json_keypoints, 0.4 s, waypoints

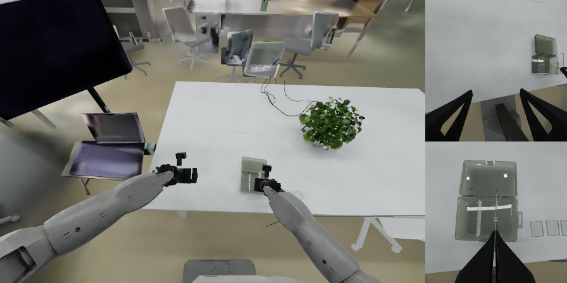R 511 -214 100, 48 -7 -87, -16 -99 -1, 1. L 505 173 213, 40 -27 -88, -12 -96 25, 89. Base. Camera 159 59 956, 60 -1 -80, 0 -100 1
{"right": {"points": [453.4, -205.7, 204.7, 512.8, -203.4, 99.9, 509.5, -224.6, 99.8]}, "left": {"points": [457.4, 205.8, 317.7, 498.6, 120.8, 226.0, 511.6, 225.3, 199.3]}, "base": [0.0, 0.0, 0.000]}

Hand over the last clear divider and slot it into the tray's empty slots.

{"right": {"points": [453.1, -216.1, 197.0, 512.9, -215.3, 92.5, 509.8, -235.0, 92.5]}, "left": {"points": [457.3, 205.8, 317.7, 498.5, 120.4, 226.1, 511.6, 225.5, 199.2]}, "base": [0.0, 0.0, -0.001]}
